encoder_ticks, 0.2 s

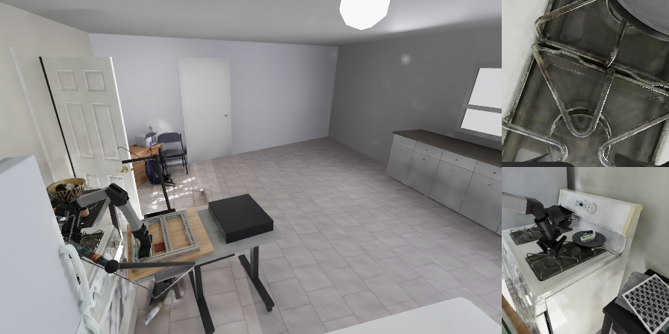R joints -6 106 89 -54 -9 -24, 382 -33 49, 33 12 -94, 33 -94 0, 73. Camera -344 1457 1047, -23 -90 -38, -97 25 0
1978,3257,3057,1433,1949,1776,73

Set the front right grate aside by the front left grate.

1981,3281,3057,1439,1956,1777,74
